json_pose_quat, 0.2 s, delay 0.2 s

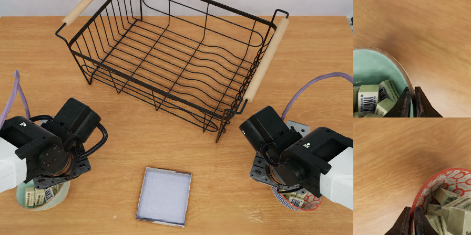R 228 -216 89, 31 -16 -94, -36 -93 4, 5. L 236 227 85, 26 21 -94, 41 -91 -9, 6. Camera 0 -9 721, 49 0 -87, 0 -100 0
{"right": {"position": [0.228, -0.216, 0.089], "rotation": [0.052, 0.968, -0.175, 0.172], "gripper": 0.005}, "left": {"position": [0.236, 0.227, 0.085], "rotation": [0.077, -0.965, -0.200, -0.151], "gripper": 0.006}}

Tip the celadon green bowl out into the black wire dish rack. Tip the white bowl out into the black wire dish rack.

{"right": {"position": [0.220, -0.240, 0.103], "rotation": [0.022, 0.930, -0.362, 0.052], "gripper": 0.000}, "left": {"position": [0.219, 0.249, 0.101], "rotation": [0.024, -0.930, -0.363, -0.051], "gripper": 0.000}}
